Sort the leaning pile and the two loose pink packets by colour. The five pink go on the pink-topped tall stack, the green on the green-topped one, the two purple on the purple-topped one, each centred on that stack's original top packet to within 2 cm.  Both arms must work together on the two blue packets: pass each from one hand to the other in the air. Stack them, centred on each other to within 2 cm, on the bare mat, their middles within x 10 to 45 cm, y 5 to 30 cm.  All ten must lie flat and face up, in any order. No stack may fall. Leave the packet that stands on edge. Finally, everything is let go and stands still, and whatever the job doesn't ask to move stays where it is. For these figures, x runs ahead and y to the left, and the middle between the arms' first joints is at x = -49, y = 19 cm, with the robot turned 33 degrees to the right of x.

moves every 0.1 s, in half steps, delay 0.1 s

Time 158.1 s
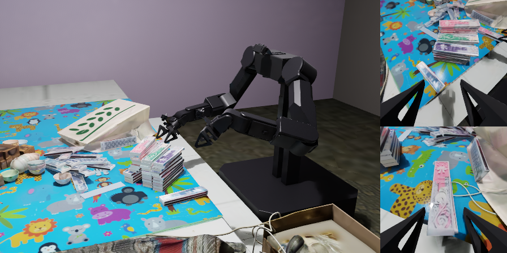C520 R452705758437560451438499578077e543665830 L502656632432571519528500596072e611640615

R505508491
R501504496
hold
hold
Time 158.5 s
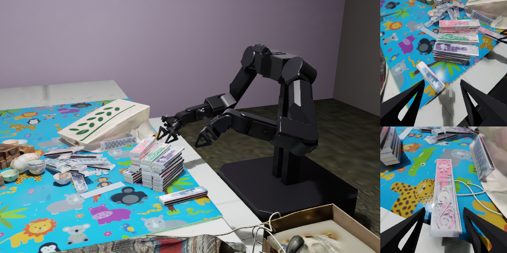C520 R453706758437560450437500578077e543666829 L502656632432571519528500596072e611640615

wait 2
R498500498500500500460
R498498498500500500460
R498498500500500502471
R498496500500500502488
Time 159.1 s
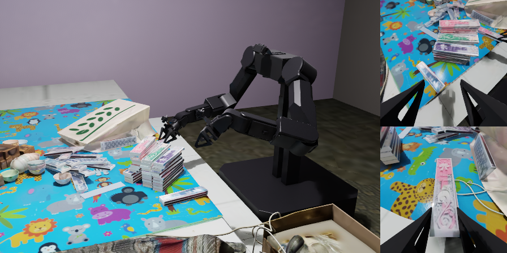C520 R453706757437560450437499578048e543666829 L502656632432571519528500596072e611640615

R498496500500500500488
R498496500500500500488
R493458489498496500490
R487422479498492500490
R471386459499486504490
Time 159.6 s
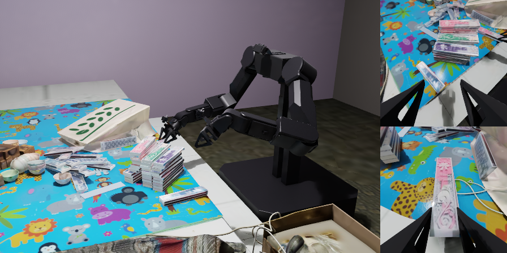C520 R455706756441564450436501577048e542665828 L502656632432571519528500596072e611640615

R448352442495480511490
R442368457492486515490
R442374457494488515490
R453388449499484506490
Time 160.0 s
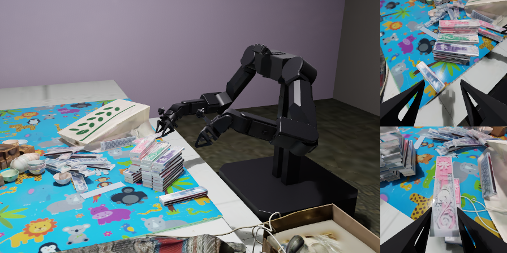C520 R451691748447564444428502569048e533661825 L502656632432571519528500596072e611640615

R441362427495480511490
R432354424493480511490
R449376412495480507490
R456388409495480505490
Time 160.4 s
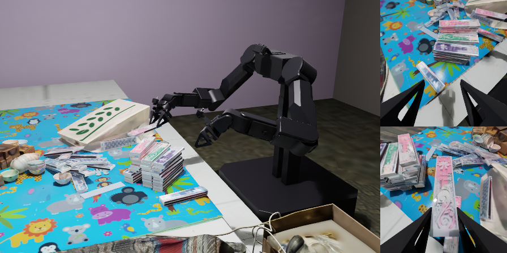C520 R443672734454563437419500558048e521653818 L502656632432571519528500596072e611640615

R469390399495480505490
R473392399497482506490
R490416403495482505490
R497438414495486505490
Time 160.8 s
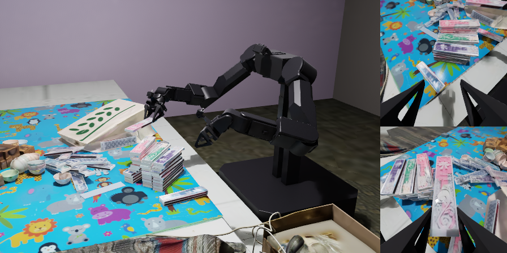C520 R441659715464562430411500546048e511647805 L502656632432571519528500596072e611640615

R501456425496488502490
R496458452499492504490
R494458448497492506490
R497466440497490506490
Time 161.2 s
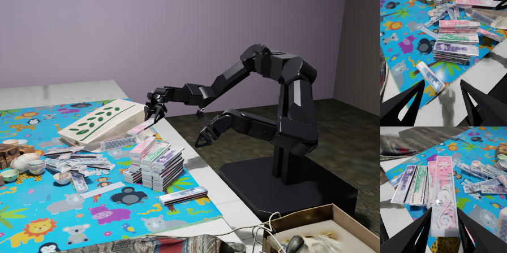C520 R444658704470562427408501540048e508644796 L502656632432571519528500596072e611640615

R499476428499488504490
R499470440497490504490
R489478463497494506490e490484467
R483486480499498506490e493486479
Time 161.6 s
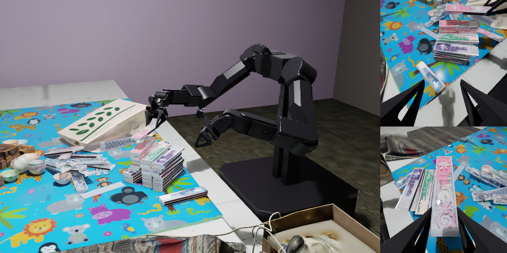C520 R447662693475562426405500532048e507643789 L502656632432571519528500596072e611640615

R484488482496500502490
R489482479497498504490
R488480483
R488476483497498504490
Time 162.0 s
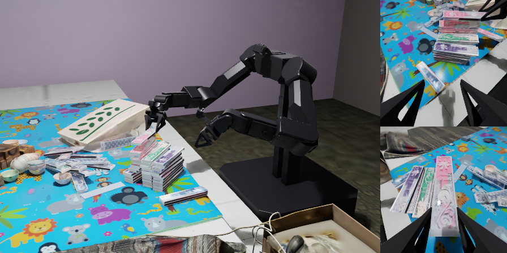C520 R447666690476562425405502532048e507643786 L502656632432571519528500596072e611640615

R488472483497498506490
R484472486499498506490
R486470486497498506490
R484468486497498506490
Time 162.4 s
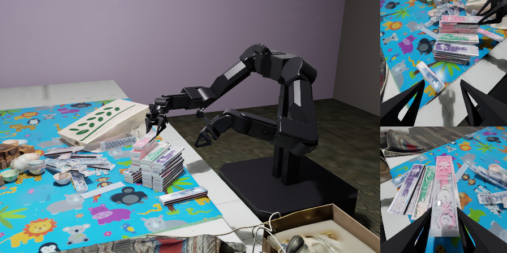C520 R448669688478562425405502530048e507643784 L502656632432571519528500596072e611640615

R484464488497498506490
R483460492499500506490
R481454494497500506490
R481452492497500508490
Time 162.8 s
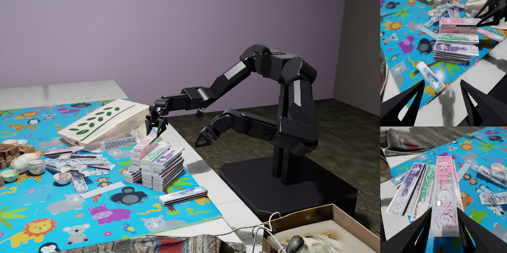C520 R448670688479562425404503529048e507643784 L502656632432571519528500596072e611640615

R481452492497500508490
R481452492497500506490
R481452492497500506490
R481452492495500507490
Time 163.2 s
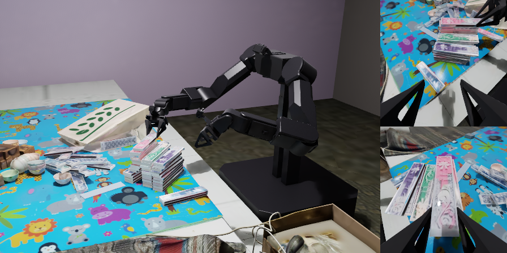C520 R448670688478562425404502529048e507643784 L502656632432571519528500596072e611640615

R483454492495500507490
R483456494497500506490
R483456494497500506490
R483456494497500506490
R483456494497500506490
R483456494497500506490
R483454494497500506490
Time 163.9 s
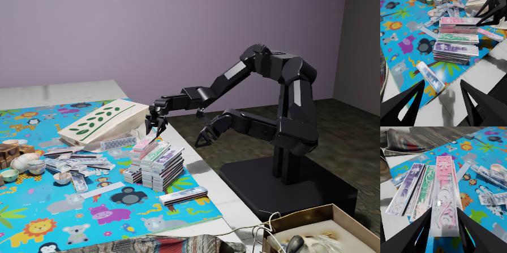C520 R448669688478562425404502529048e507642784 L502656632432571519528500596072e611640615

R487462496497500504490
R494480499
R496488499
R496488499
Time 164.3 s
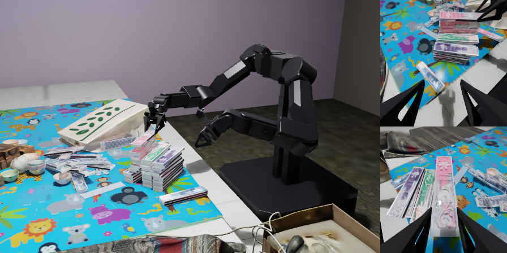C520 R446666687477561424404500529048e506641783 L502656632432571519528500596072e611640615

R496490499
R496488499
R496488499
R498488498
R498488498
R498488498
R498498498
R498504498500500500490
R498510500
R500514500504500500490
R500514498
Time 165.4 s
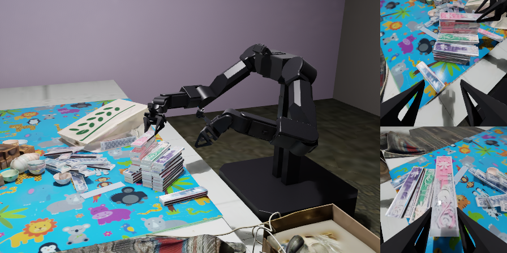C520 R446667687477561424404500529048e506641783 L502656632432571519528500596072e611640615

R500514498504500500490
R500514500
R500512500504500498490
R500508500
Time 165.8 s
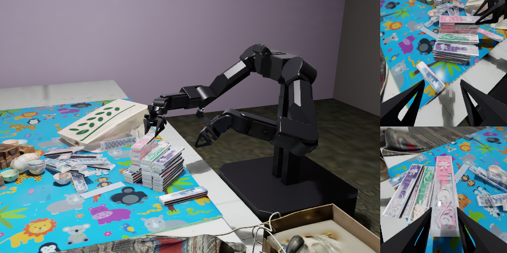C520 R446670687478563425404501529048e506641782 L502656632432571519528500596072e611640615

R498506498
hold
hold
R498496498
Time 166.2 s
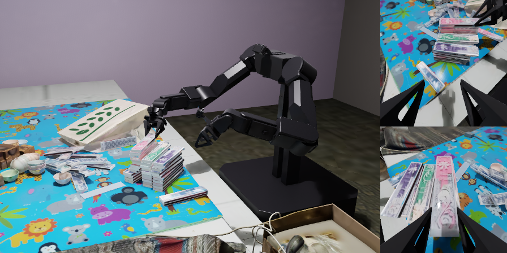C520 R446671687478563426404502529048e506641782 L502656632432571519528500596072e611640615

R498496498
R498496498
R498496498
R498496500
R498496500
R498496500
R498496498
R498496498
R498496500
R498496500
R498496500
R498496500
R498496500
R498496500
R498496500
R498496500
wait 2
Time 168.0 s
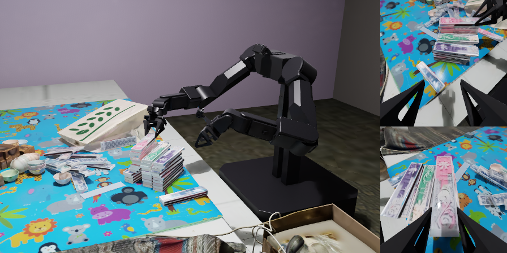C520 R446670687478563426404501529048e506640782 L502656632432571519528500596072e611640615

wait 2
R500500500500500502530
R500500500500500502530
R500500500500500500522
R500500500500500500505
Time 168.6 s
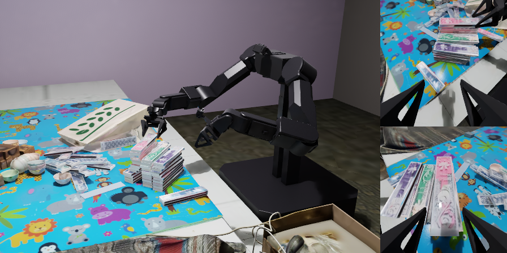C520 R446671687478564426404501529074e506640782 L502656632432571519528500596072e611640615

hold
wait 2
R500472514498504500500
R500444530498508500500
R502440548492508501500
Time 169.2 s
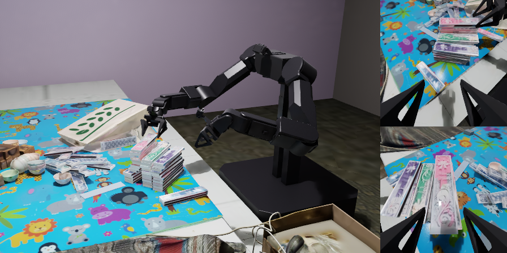C520 R446665687476565428405500531076e506641784 L502656632432571519528500596072e611640615

R495470577494512501500
R499506589498516496500
R513540587499514494500
R520552580499512494500
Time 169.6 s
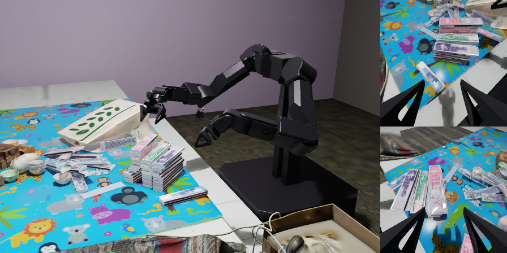C520 R443657700468562429408497539076e507643793 L502656632432571519528500596072e611640615

R518548580497512494500
R516552583497512494500
R518562582497514494500
R522568578499514494500
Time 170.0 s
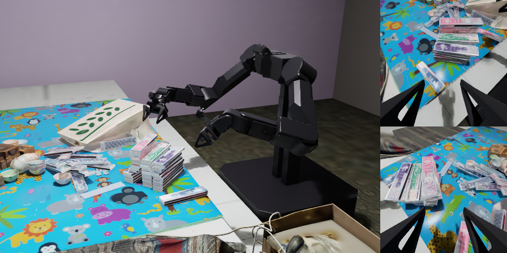C520 R444661714461561431412498547076e513649803 L502656632432571519528500596072e611640615

R525572575501514494500
R524572576501514496500
R524570576500514496500
R524576580501514496500
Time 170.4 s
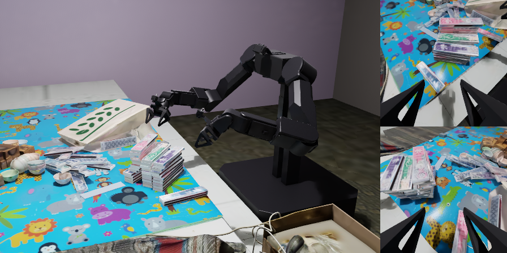C520 R445669725456560433416499555077e520654812 L502656632432571519528500596072e611640615

R524574580501514496500
R526572577501514494500
R526572577501514496500e560534543
R526574579501514496500e562532543
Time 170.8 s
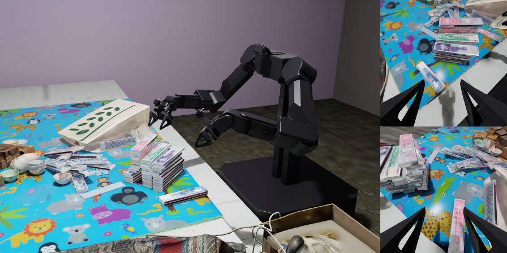C520 R447678737449559437421498562077e527659820 L502656632432571519528500596072e611640615

R528574577501514494500
R526576577503514494500
R524574576501516496500
R525574571503514496500
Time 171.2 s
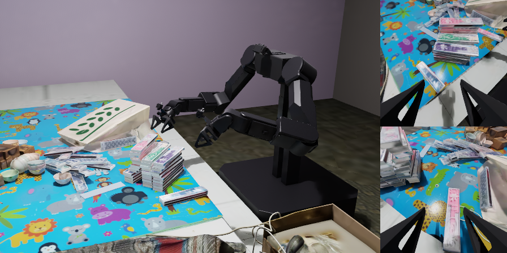C520 R448686747444558441427499569077e534662825 L502656632432571519528500596072e611640615

R529564555503508494500
R522558544503506494500
R517558540503508494500
R519566542505508493500
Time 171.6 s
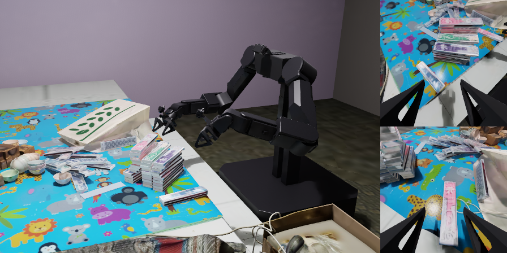C520 R449690751441556442429498571077e538663827 L502656632432571519528500596072e611640615

R524572543505508491500
R523568539505506489500
R521560536503506492500
R520556534503506492500
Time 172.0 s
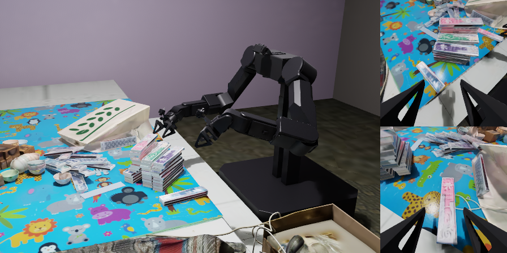C520 R449695754440556444431498572077e540664828 L502656632432571519528500596072e611640615

R523558535505506491500
R522558534503506492500
R522556532503506492500
R524552529505504489500
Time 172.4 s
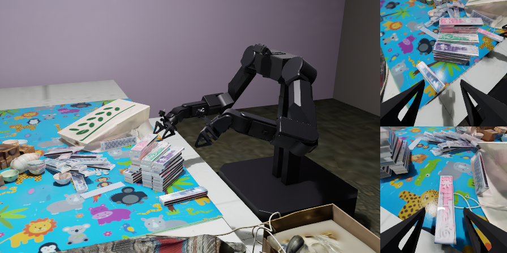C520 R449697755439556444432498573077e540664828 L502656632432571519528500596072e611640615

R524546527505504489500
R523542525503504492500
R523540523501502492500
R523540523503502492500
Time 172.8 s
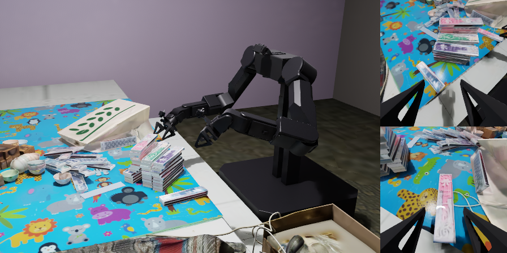C520 R449698755439557445432498573077e540664828 L502656632432571519528500596072e611640615

R521542526503504492500
R521540526503504492500
R521542526503504492500
R521540524503504492500
R523542525503504492500
R523540523503504492500
R523542523503504492500
R523540523503502492500
R523540523503502492500
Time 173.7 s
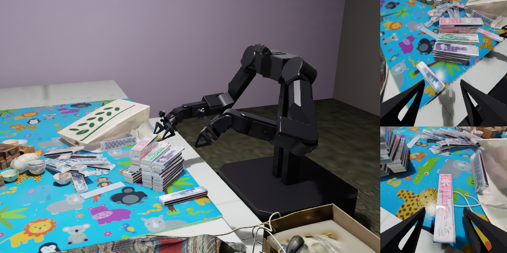C520 R449698756439557445432498573077e540664828 L502656632432571519528500596072e611640615

R521540524503504492500
R521540524503504492500
R523540523503502492500
R523540523503502492500
R521540524503504492500
R521540524503504492500
R523540523503502492500
R523540523503502492500
R521540524503504492500
R521540524503504492500
R523540523503504492500
R518546518501504494500
R515550510
R518562516503504494500
R519560510501502494500
R523554509503502492500
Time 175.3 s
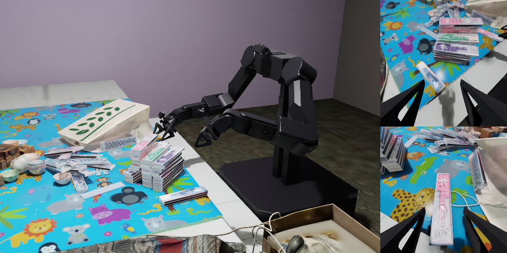C520 R447701756437555446433497574077e540664828 L502656632432571519528500596072e611640615

R524550511503502490500
R523544509501500492500
R526546511503502492500
R528548515503502490500
